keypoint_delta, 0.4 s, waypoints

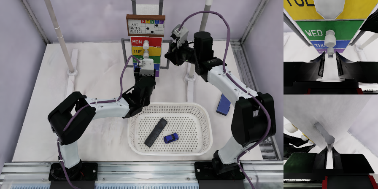R 100 706 623, -70 32 64, 66 -4 75, 13. L 2 777 573, 7 15 99, 100 0 -7, 36. Camera 944, -2 86 51, 100 2 0

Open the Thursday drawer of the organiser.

R500500500508499509492501491 L502491506504499500495498500
